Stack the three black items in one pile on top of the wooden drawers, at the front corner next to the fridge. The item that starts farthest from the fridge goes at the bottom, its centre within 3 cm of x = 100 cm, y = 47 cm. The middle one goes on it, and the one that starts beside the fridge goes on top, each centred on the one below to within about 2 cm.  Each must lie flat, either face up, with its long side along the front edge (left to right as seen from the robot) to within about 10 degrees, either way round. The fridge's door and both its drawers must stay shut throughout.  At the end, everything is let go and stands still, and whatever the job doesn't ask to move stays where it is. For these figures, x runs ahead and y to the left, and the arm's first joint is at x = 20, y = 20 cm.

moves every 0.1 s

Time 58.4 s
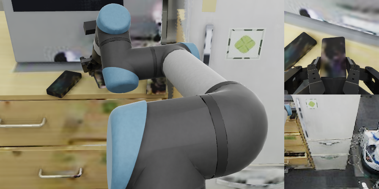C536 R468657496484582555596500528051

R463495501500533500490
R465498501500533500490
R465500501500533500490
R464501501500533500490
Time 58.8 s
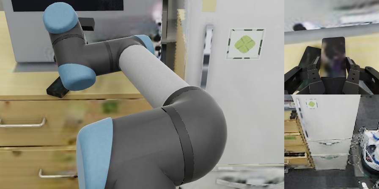C536 R457656496505582557600500490051

R461505501500527500490
R458508501500522500490
R465514501500511500490
R474517500500505500490
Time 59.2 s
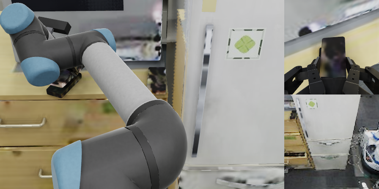C536 R443659497522582553592500461051

R488517499
R493513499
R497508499
R497503499
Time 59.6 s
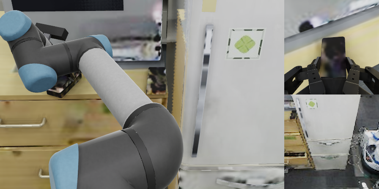C536 R441663498522582553592500461051

R498502499
R498501499
R498501499
R498501499
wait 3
R499501500500500500534
R499501500500500500534
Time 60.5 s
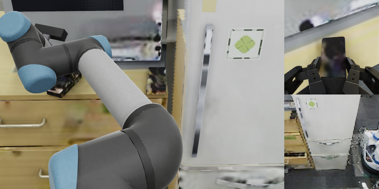C536 R440663497522582553592500461055

R500493500500500500534
R500484500500500500527
R512471499500499500515
R523462499
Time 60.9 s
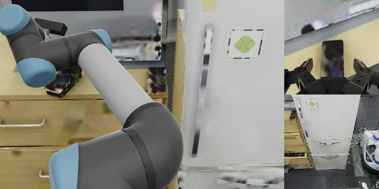C536 R442658497522582553593500462085

R546470498500497500500
R561483498501495500500
R573493497501491500500
R573494498501490501500
